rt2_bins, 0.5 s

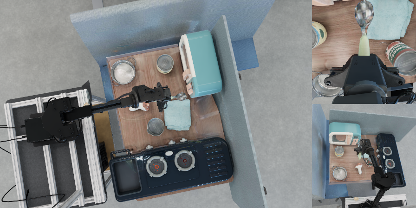R 366 41 113, 1 -1 -100, -7 -100 1, 21. Camera 344 -18 964, 1 5 -100, 99 -16 0

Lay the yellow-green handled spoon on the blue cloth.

0 144 106 95 128 129 121 208
